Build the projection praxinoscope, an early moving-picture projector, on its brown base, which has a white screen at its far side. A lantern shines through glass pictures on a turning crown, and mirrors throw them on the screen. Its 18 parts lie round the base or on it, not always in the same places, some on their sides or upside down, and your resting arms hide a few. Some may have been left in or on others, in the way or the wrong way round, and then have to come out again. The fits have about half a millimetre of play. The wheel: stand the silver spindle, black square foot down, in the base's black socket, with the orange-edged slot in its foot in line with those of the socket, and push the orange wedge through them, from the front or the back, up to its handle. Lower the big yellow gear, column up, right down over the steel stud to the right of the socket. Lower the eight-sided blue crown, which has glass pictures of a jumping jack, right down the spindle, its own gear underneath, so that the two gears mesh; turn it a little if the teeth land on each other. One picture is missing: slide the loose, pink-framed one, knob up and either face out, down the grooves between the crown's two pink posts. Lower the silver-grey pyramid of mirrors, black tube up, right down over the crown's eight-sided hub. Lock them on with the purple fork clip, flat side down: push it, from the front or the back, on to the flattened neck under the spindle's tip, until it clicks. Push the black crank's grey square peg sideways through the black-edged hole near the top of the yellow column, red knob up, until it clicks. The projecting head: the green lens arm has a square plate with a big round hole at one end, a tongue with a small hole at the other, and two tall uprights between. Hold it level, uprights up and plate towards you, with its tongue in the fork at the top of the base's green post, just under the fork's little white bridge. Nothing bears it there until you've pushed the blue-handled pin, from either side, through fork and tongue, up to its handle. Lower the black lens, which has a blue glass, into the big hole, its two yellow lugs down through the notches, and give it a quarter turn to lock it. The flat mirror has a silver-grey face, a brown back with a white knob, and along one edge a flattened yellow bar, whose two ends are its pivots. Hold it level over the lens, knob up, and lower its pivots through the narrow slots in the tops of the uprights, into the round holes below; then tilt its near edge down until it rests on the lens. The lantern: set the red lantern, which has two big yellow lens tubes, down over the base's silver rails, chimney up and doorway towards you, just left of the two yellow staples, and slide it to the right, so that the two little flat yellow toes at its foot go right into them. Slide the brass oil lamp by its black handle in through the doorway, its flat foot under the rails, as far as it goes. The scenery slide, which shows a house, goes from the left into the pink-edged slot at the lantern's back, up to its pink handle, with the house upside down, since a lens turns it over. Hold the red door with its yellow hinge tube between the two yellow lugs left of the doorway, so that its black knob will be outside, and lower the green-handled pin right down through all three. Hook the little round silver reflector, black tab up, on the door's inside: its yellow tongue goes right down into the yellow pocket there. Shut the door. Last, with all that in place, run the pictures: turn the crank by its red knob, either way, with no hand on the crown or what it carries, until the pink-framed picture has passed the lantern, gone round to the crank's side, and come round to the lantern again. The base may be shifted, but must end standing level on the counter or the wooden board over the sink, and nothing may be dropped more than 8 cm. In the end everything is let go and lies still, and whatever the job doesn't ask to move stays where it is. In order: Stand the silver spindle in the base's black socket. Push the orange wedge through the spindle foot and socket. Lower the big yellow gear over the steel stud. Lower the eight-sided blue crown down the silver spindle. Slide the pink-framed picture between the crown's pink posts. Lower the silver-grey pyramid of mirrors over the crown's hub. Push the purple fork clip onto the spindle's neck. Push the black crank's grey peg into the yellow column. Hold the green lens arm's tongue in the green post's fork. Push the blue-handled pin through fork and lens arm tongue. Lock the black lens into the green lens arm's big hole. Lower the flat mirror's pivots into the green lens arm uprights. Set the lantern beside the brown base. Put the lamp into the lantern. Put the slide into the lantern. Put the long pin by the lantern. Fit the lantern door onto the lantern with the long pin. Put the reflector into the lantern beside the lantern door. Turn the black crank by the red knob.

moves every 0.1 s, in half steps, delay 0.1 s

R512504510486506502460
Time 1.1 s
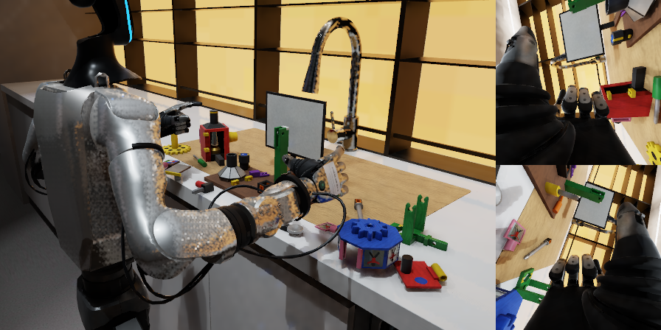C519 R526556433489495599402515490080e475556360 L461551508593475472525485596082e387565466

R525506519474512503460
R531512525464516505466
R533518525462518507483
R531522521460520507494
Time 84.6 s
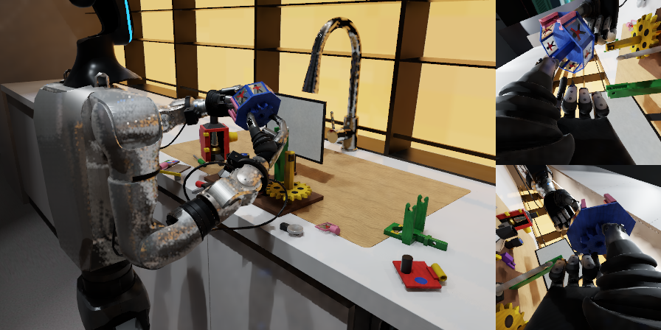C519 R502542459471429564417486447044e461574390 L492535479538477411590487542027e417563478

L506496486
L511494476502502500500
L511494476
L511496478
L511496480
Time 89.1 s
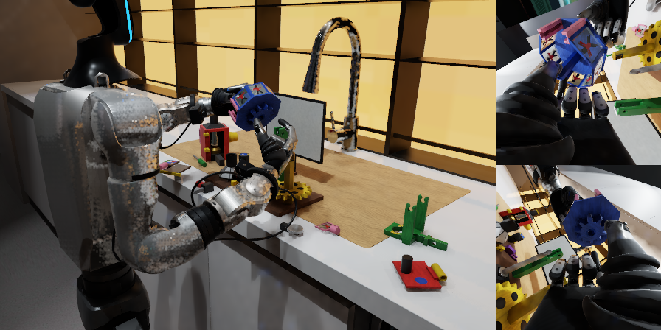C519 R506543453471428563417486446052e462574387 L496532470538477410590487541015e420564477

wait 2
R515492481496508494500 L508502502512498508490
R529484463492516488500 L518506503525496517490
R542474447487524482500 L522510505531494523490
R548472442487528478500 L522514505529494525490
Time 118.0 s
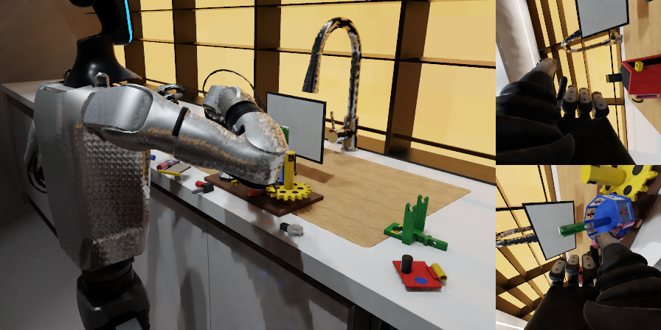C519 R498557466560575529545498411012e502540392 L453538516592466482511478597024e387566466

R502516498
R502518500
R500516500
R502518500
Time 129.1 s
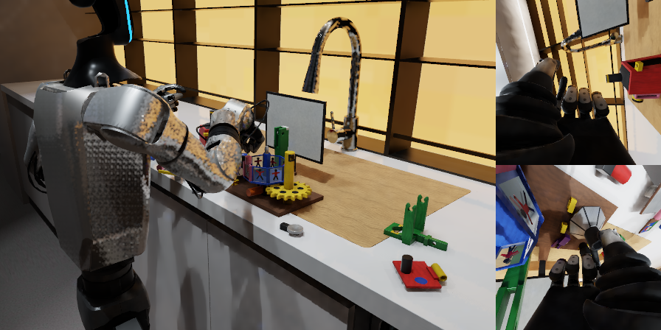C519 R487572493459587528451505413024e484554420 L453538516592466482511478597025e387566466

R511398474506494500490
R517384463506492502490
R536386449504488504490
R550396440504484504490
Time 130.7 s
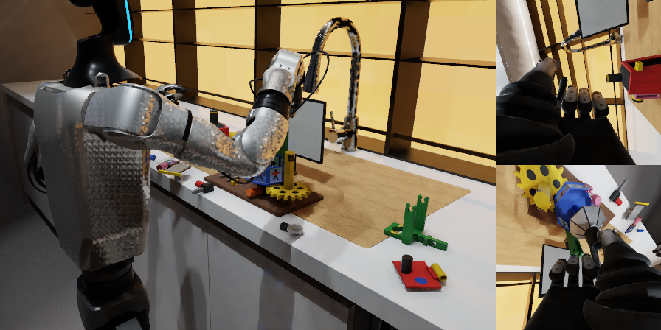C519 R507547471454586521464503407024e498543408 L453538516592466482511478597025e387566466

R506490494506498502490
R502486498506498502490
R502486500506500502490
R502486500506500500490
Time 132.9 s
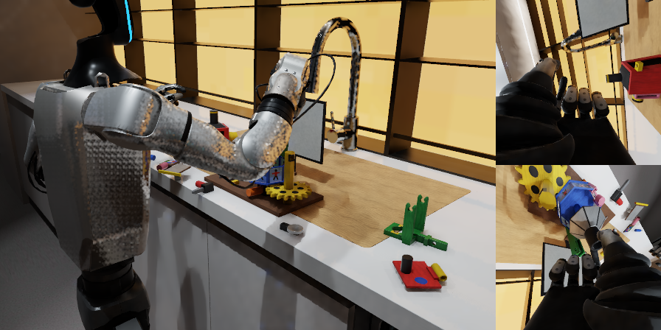C519 R508548470454585523467508406024e498544406 L453538516592466482511478597025e387566466

R500508500
R500510498
R500512498
R500514498
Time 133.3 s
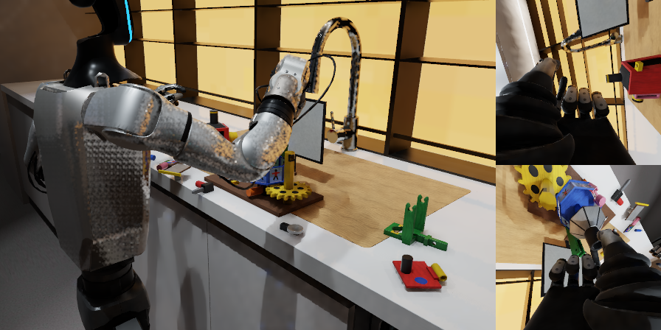C519 R508548470454585524467508406024e498544406 L453538516592466482511478597025e387566466

R500516500
R498520500
R498522500
R498522500
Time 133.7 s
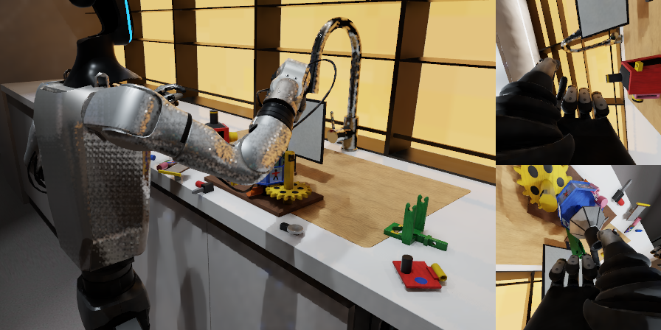C519 R508550470453585524466508406024e498545405 L453538516592466482511478597025e387566466

R498522500
R498524500
R498522500
R498522500
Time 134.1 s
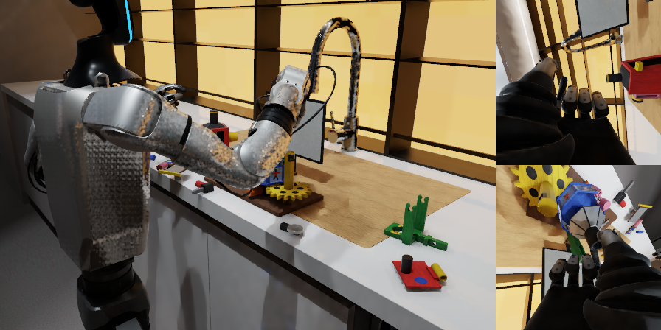C519 R508553470453585524466508406024e498547405 L453538516592466482511478597025e387566466

R500524500
R498522500
R500522500
R500524498
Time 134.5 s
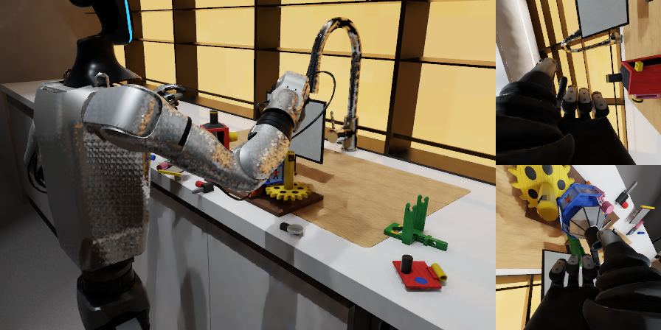C519 R508555470453585524467508406024e497548404 L453538516592466482511478597025e387566466

R500524498
R498524500
R498524500
R498524500
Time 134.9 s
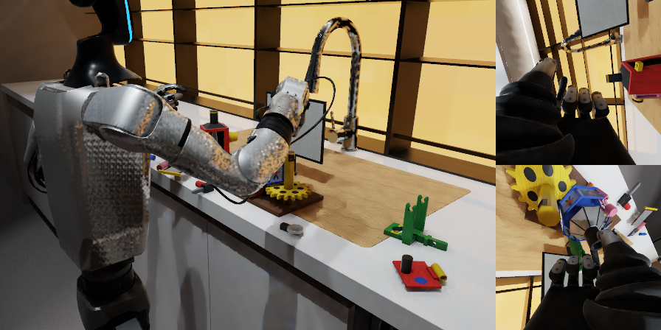C519 R508558470453585524467508406024e497549403 L453538516592466482511478597025e387566466

R500526500
R500524500
R500526498
R500500500500500500490
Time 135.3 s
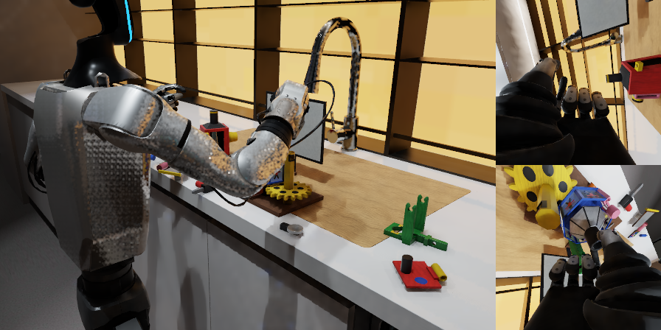C519 R508559470454585524468509406024e496549403 L453538516592466482511478597025e387566466

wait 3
R500504500
R500506500
R500506500
R500508500
R500508500
R500510500
R500512500
R500514500
R500518500
R500522498
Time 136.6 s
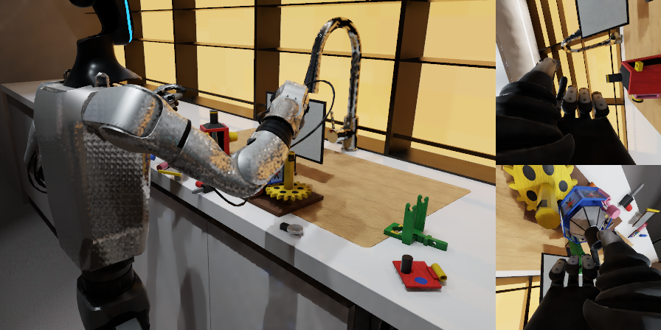C519 R508559470454585524468510406024e496549403 L453538516592466482511478597025e387566466

R500528500
R500500500500500500490
hold
hold
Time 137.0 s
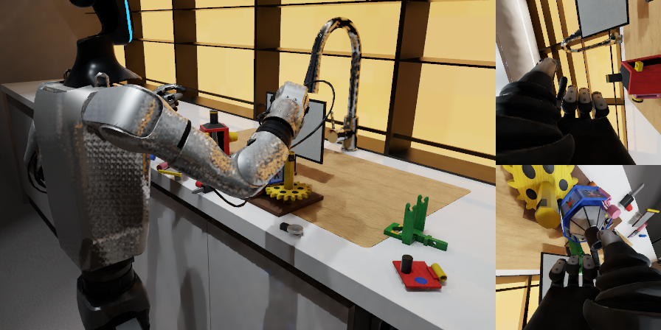C519 R508559471454585525468510406024e496550403 L453538516592466482511478597025e387566466

hold
hold
R498502498498502502490
R498500496496502504490
R498502498496504502490
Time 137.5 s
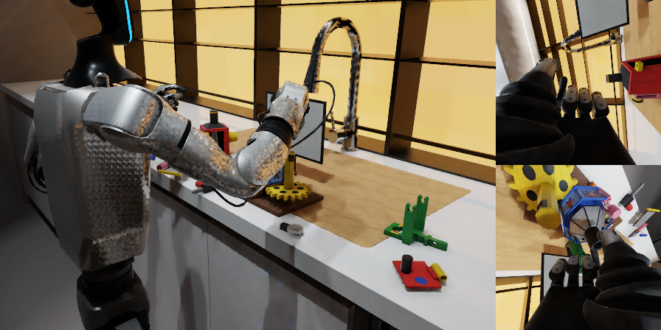C519 R508559470454585525467509406024e496550403 L453538516592466482511478597025e387566466

R500504498498506500490
R498504498
R496508496500500498490
R496510500498496500490
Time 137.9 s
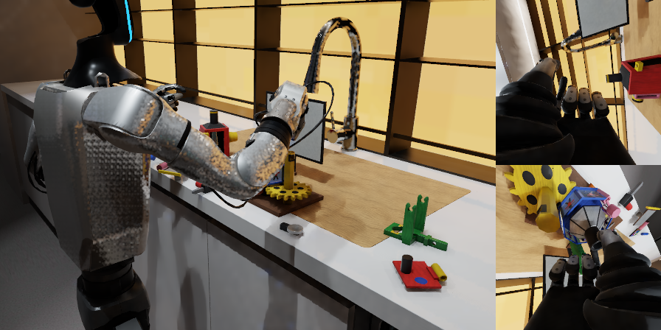C519 R508559470454585525465509407024e496550402 L453538516592466482511478597025e387566466

R494512502498492500490
R498514502498492500490
R500510504500492500490
R500508500500498500490
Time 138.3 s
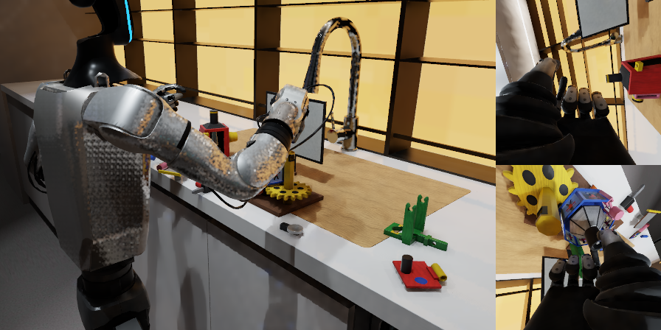C519 R508561470453585523468508406024e496550402 L453538516592466482511478597025e387566466

R500506498
R496504498500504500490
R496506500500506500490
R496508502
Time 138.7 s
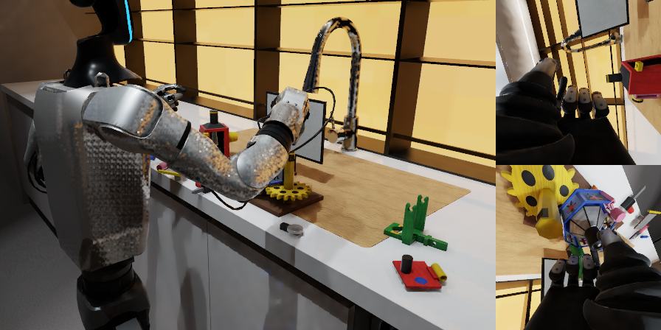C519 R508562470453585524467508406024e496551402 L453538516592466482511478597025e387566466

R496510504
R498512502498496498490
R500512500
R498512498
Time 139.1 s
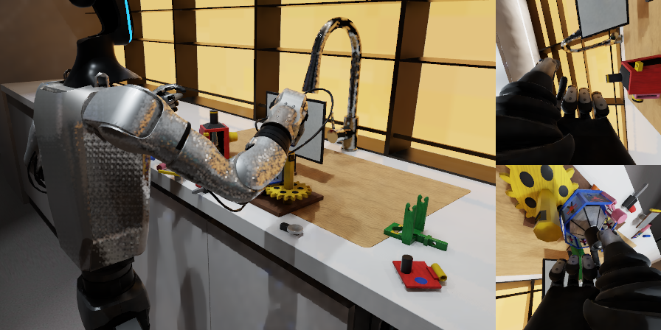C519 R508563470453585524466508406024e496551402 L453538516592466482511478597025e387566466

R498508500500496500490
R498510500
R498510500
R498510500500500500490
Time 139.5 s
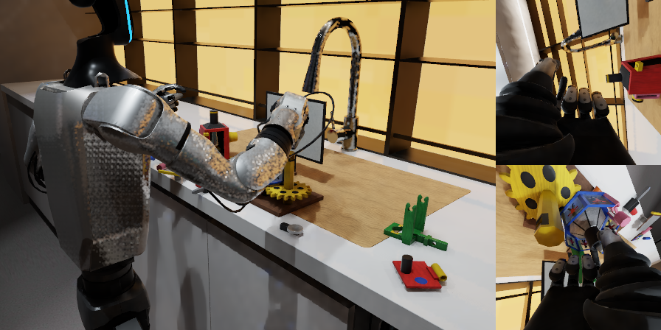C519 R508564470453585523467508406024e496551402 L453538516592466482511478597025e387566466

R498510502
R498510502
R498510500
R498508500
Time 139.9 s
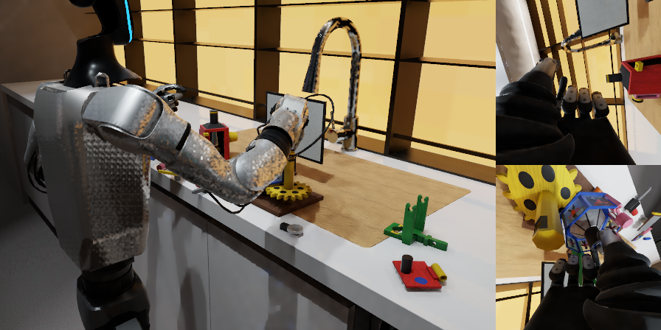C519 R508565470453585524467508406024e495552402 L453538516592466482511478597025e387566466

R498506500
R498506500
R498506500
R498506500
R498506500
R498506500
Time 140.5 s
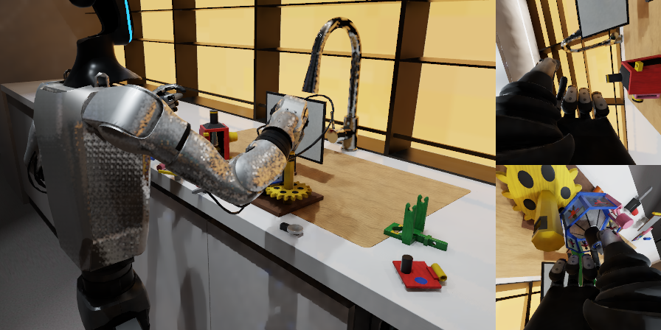C519 R508566470453585524467509406024e495552402 L453538516592466482511478597025e387566466

R498506498
R500504500500500500516
R500502500500500500516
R502498500500500500511
R504490498
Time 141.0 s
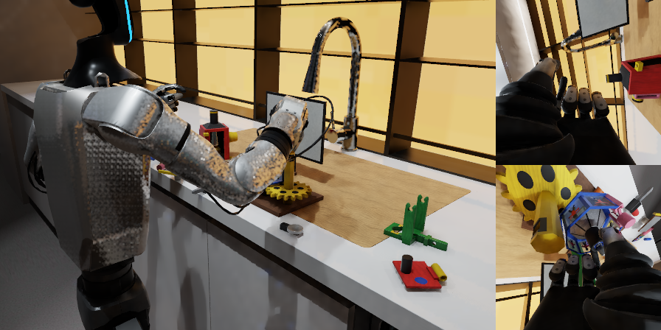C519 R508566470453585524467508406031e495552402 L453538516592466482511478597025e387566466

R510482496
R514470496
R518458493
R520454491
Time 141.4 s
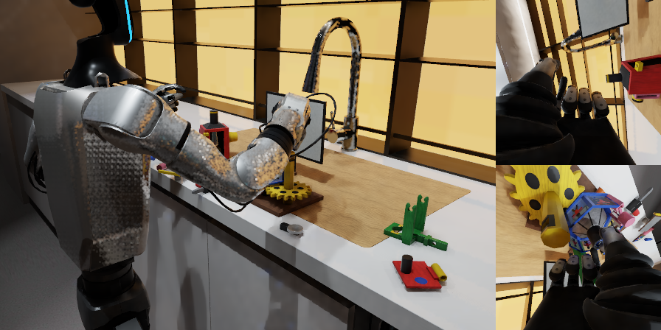C519 R509564470454586523467508406032e496551402 L453538516592466482511478597025e387566466

R514466494
R506480498
R502488500
R502488500
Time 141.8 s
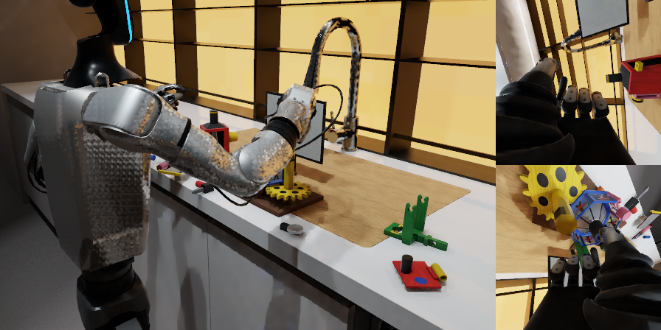C519 R511561469454586523467507406032e497548402 L453538516592466482511478597025e387566466

R502488500
R502486500
R500490500
R500494500
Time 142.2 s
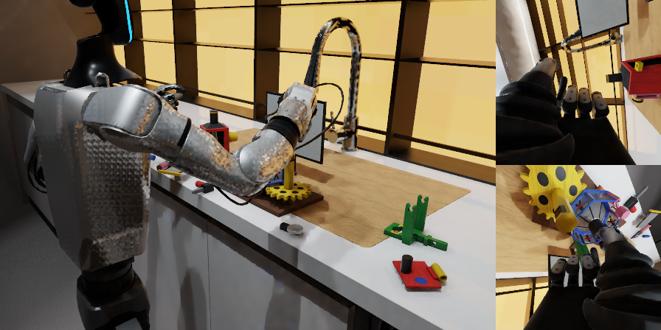C519 R511560469454585524467508406032e497548402 L453538516592466482511478597025e387566466

hold
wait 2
R504492492514504508500 L520512491510504508500
R505486482529506515500 L541526481521510515500
R509480474539510519500 L555536474531514521500
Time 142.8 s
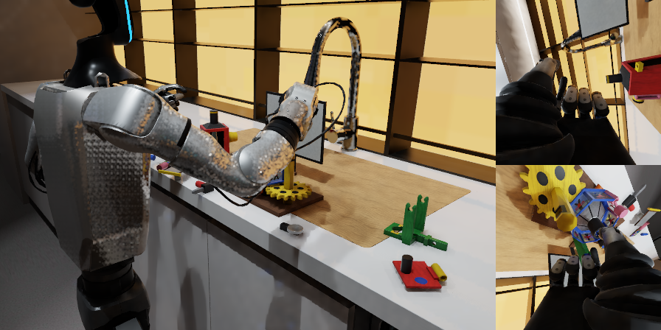C519 R512559468452583528466511407032e497549401 L455539515593468480512475596025e388566466

R509476474543510519500 L557540472535514523500
R509472474543512519500 L553540472539514523500
R511472474541514519500 L551538472539514523500
R511472472541516517500 L545536474541514521500
